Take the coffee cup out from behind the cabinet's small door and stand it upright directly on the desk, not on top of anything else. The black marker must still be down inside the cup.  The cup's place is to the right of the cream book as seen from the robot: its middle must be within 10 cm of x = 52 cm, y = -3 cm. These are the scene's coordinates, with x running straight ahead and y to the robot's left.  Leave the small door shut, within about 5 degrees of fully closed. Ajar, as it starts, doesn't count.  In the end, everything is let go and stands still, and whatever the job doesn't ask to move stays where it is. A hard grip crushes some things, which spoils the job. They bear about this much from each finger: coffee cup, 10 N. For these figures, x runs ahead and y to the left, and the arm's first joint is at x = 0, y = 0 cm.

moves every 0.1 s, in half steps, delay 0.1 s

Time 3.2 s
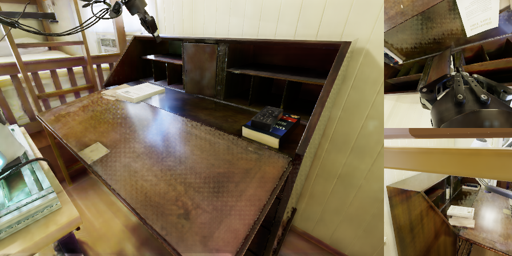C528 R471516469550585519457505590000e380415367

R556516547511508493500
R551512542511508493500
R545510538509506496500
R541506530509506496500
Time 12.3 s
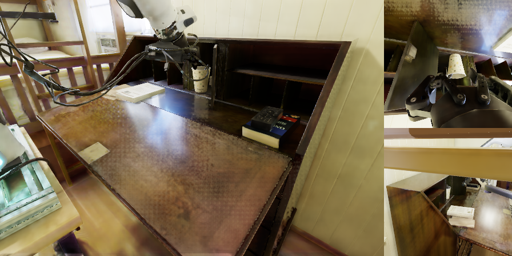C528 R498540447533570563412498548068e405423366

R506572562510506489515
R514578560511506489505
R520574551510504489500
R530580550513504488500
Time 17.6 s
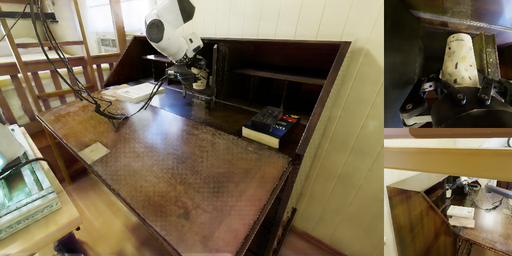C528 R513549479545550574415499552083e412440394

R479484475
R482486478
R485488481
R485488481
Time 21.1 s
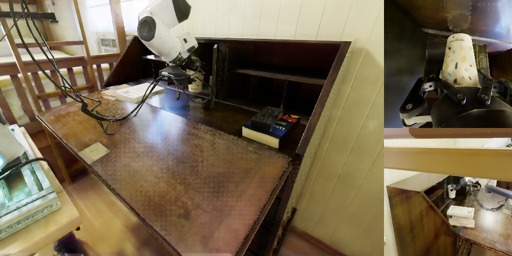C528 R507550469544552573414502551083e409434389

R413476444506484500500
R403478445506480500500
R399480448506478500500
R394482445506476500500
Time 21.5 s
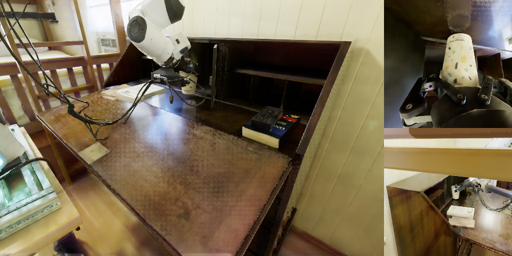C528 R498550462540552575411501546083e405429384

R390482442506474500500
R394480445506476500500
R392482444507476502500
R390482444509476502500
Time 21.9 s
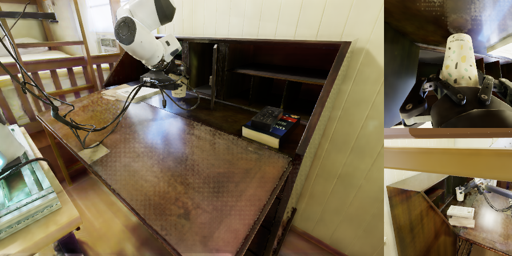C528 R486551456533553578407502538083e402425379

R395482449509478502500
R413498459509482502500
R430510469507486502500
R447514479507488502500
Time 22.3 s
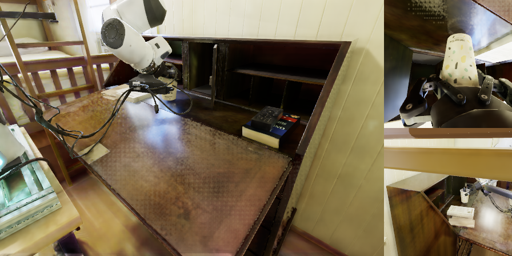C528 R477553450527552581405502531083e399423375

R459518486507490502500
R471518491507492502500
R478522494507494502500e505508517
R482516494507496502500e500506516
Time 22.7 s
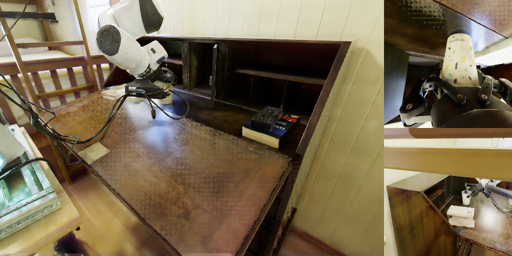C528 R474556449526552582404501529083e400423376

R481516497505496503500
R479518499
R480516501
R482516503
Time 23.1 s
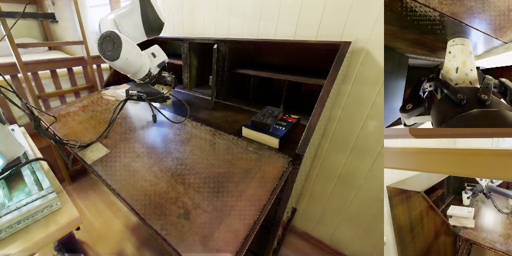C528 R474559448525552582404501528083e401424378

R486514502
R486508504
R488502503
R491498504
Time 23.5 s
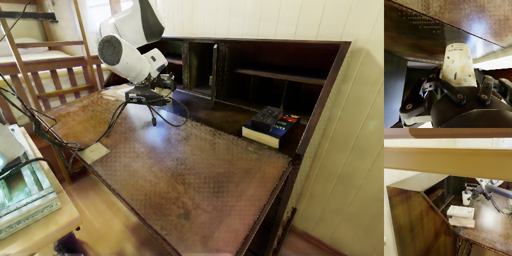C528 R473561448524552582404501528083e402425379

R491496504
R491496504
R491496504
R490498503
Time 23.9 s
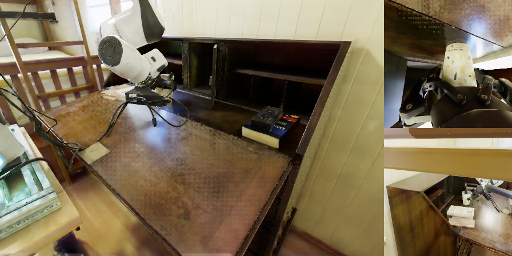C528 R473561448524551583404501527083e402425379

R490498501
R489500499
R491498498
R493498498
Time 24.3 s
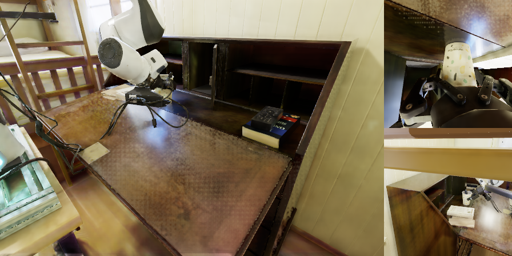C528 R472561448524550583404500527083e402425380

R498496499
R498496501
R500494500
R500494500
R500494500
R500494500
R500494500
R500496500
hold
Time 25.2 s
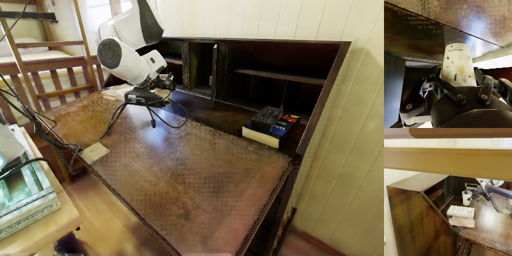C528 R472561448524550583404500527083e402425379

hold
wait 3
R494500479500500500505
R487500458500500500505
R480494431496500501505
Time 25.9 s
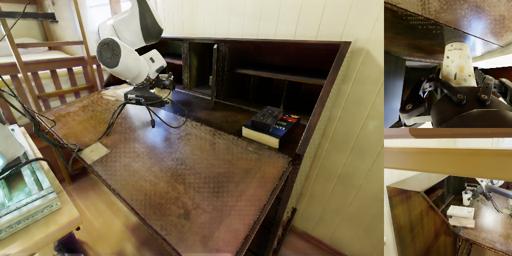C528 R471561447524550583404499528089e401424378

R475484414
R472474404494496500500
R481474427
R479440429488496501500
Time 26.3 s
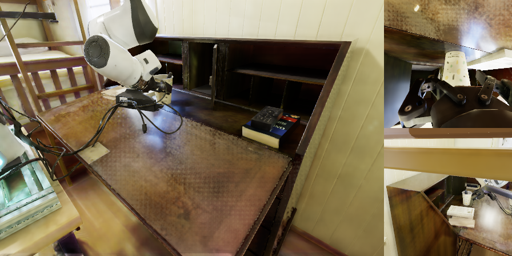C528 R468560435524553582404499529088e398421372

R479410427478496504500
R509384423470498506500
R542364425468500504500
R570382436471502501500
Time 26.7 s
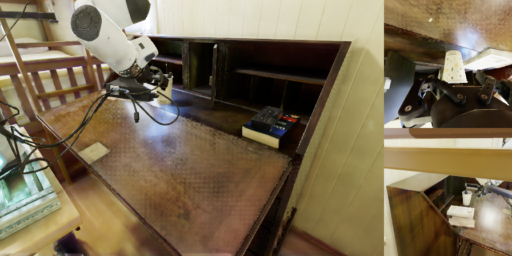C528 R468549425519564575404498526088e389416361

R583412445475504500500
R592442455480504501500
R578472465482502503500
R584480467482502503500
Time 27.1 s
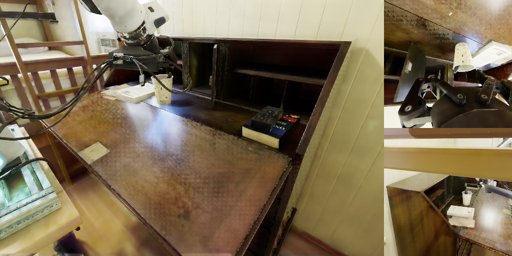C528 R478535419519570569404499528088e381414352

R591482470480502503500
R601480469478500504500
R589488476483500505500
R592492480483500505500
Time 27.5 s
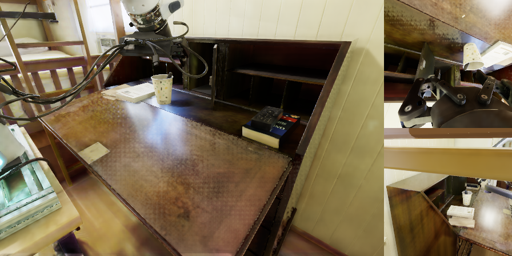C528 R488530414520575563404501530088e383414353

R597496483483500507500
R607494482483500507500
R593500486485498506500
R598504488487498506500
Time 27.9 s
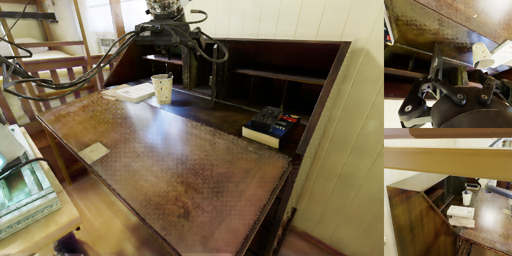C528 R499526412520578559405501531088e387415356

R603510491487500507500
R612510493486500508500
R598514495487498507500
R601516498487498506500
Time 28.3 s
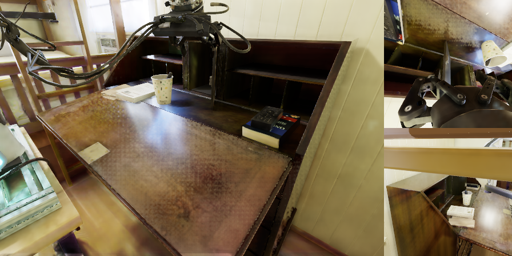C528 R511524411520580556405501533088e394418361

R605518499487500506500
R614516499485500506500
R597518499487500507500
R601520500487500507500
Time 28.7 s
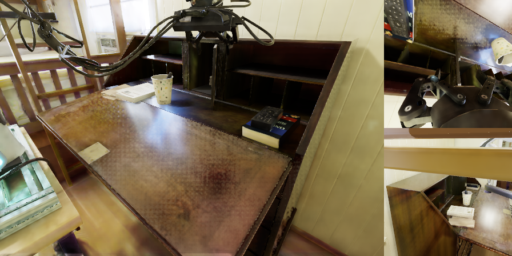C528 R523523412520582553406501534088e402422366

R605522499487500507500
R614520499487500506500
R597522499487498506500
R574526528487504506500
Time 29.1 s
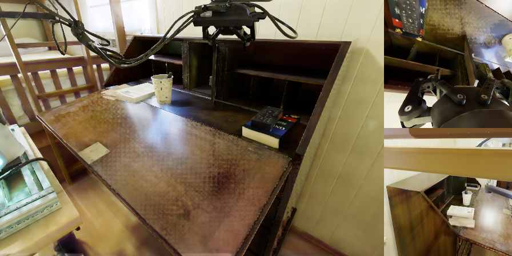C528 R536522412521583551407501536088e409427371

R550526557487508507500
R532526560489508507500
R493524553491508504500
R462524537490512503500
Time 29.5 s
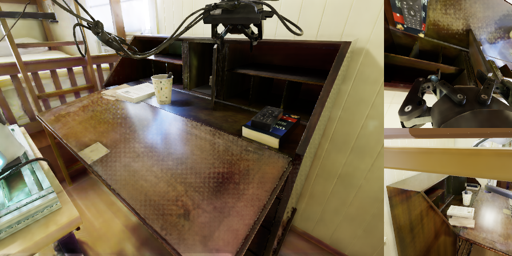C528 R539522420520585549409499540088e412429375

R438522525492516500500
R439518512492512500500
R423512512494514502500
R414510512494516502500
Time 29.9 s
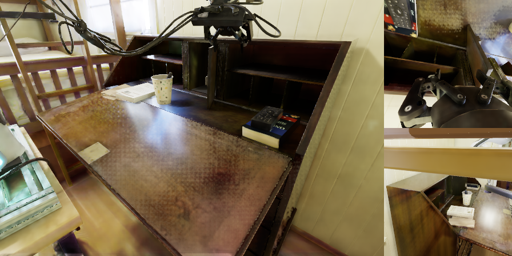C528 R532523425524586546412499547088e407427376

R403510517494520500500
R417510516494514500500
R418510528496516499500
R423512537496520499500
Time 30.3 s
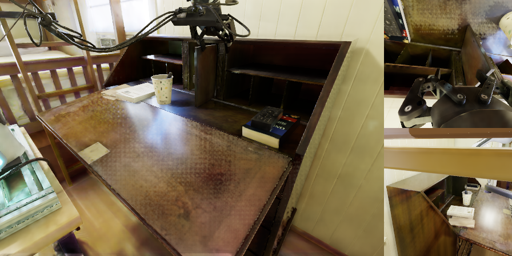C528 R521524429527586543417499555088e400422374

R424514547496524499500
R437514542496520499500
R447518551496520499500
R457520557495522497500
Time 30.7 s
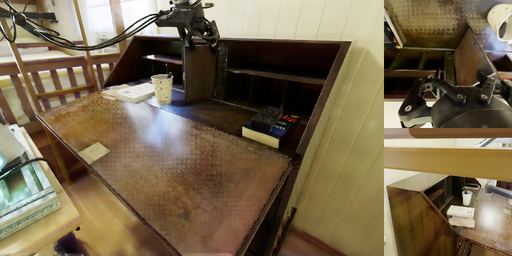C528 R511525437532586540424498565088e394420373

R462524568497524497500
R473522555497516497500
R487528559497516495500
R504534563498516492500
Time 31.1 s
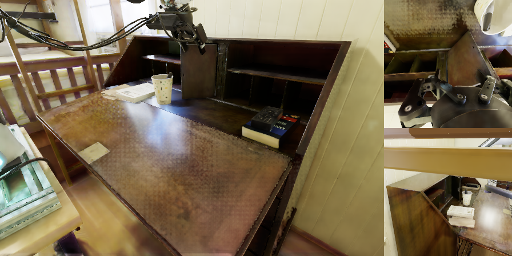C528 R505526447536586538431497573088e392420376

R514540569497518490500
R526546582497516490500
R539546591497514490500e530552591
R544536571496510491500e530546575
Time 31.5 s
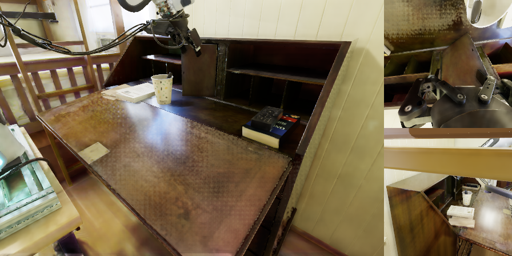C528 R504530456540584536438496579088e393423381

R548534566496506491500
R552532563496504493500
R552528555496502493500
R551526551495500495500
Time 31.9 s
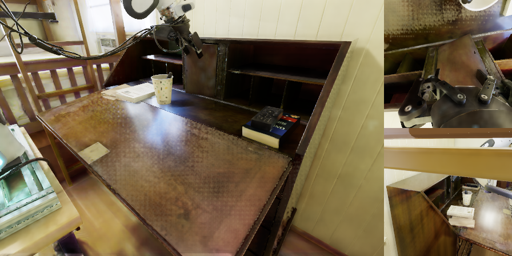C528 R507532464544583535441497581088e395427389

R546526542495500495500
R540524535495498497500
R532524527493498498500
R526524520494498500500
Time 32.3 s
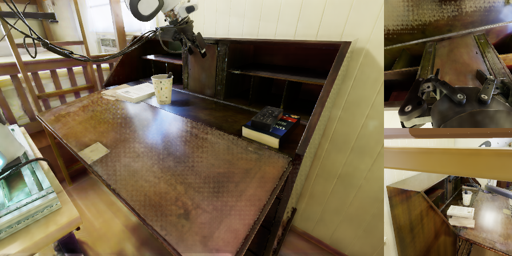C528 R511532468546582534442498581088e396429392

R519524516494498500500
R515522510494496502500
R497508488492496502500
R483496474493496504500
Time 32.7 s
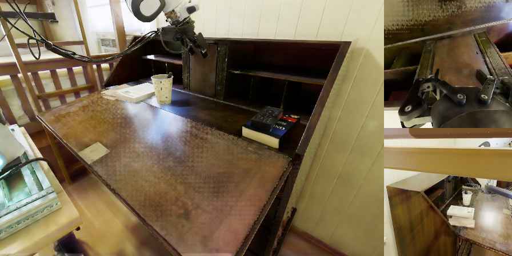C528 R512532469546582534442499581088e396430393

R472490466493498504500
R461482461493498506500
R452480461495496505500
R450482466496496507500
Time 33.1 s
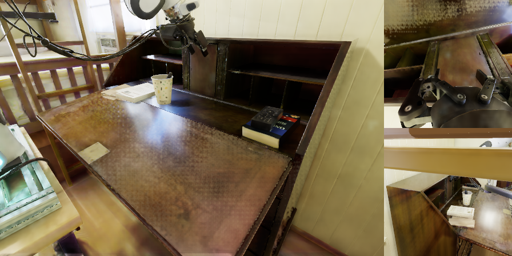C528 R511530465546583532442501582088e395428391

R453486469496496507500
R457490472496496507500
R463494477497496505500
R465496478497498505500
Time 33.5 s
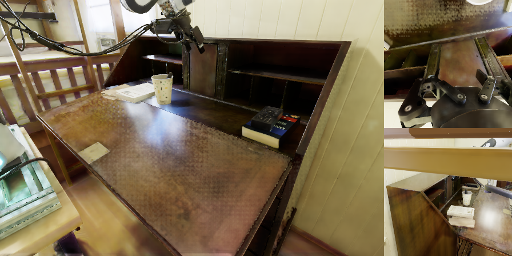C528 R507527461545583532442500581088e392425386

R468496480497498505500
R468494482497498505500
R471496485497496505500
R474498488497496505500
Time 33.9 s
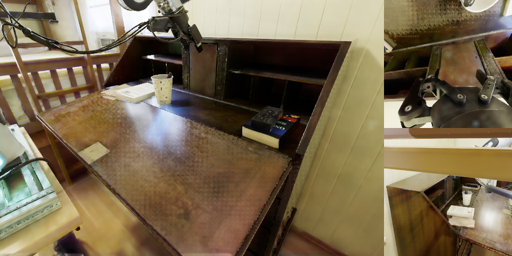C528 R505526459545584532442500582088e391423384

R479500491497496503500
R482502494497496503500
R482504496
R483504498
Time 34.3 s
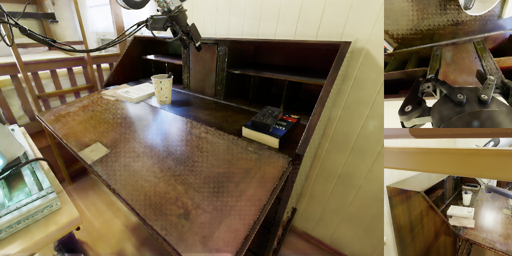C528 R504526459544584532442500581088e390422383

R487502497
R491500498
R495498497
hold
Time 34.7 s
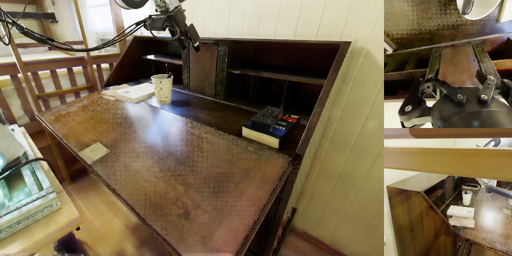C528 R503526458543585531441500581088e390422382

hold
hold
hold
hold
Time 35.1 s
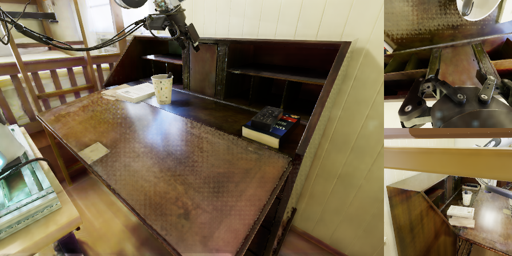C528 R502526458543585531441500581088e390422381

hold
hold
hold
hold
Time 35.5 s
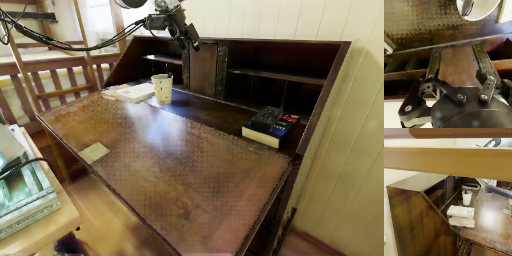C528 R502526458543585531441500581088e390422381

hold
hold
hold
hold
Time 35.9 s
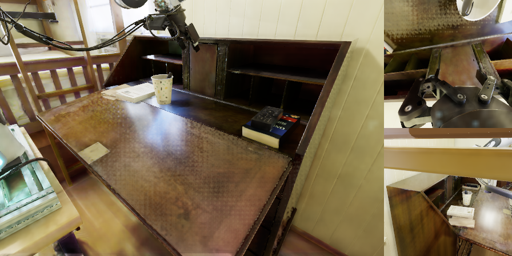C528 R502526458543585531441500581088e390422381

hold
hold
hold
hold
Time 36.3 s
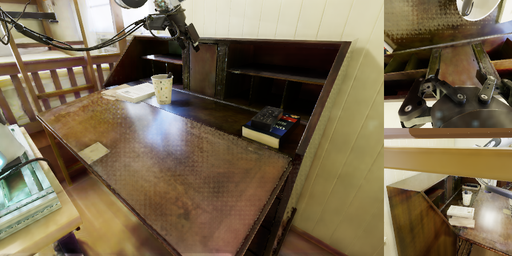C528 R502526458543585531441500581088e390422381

done
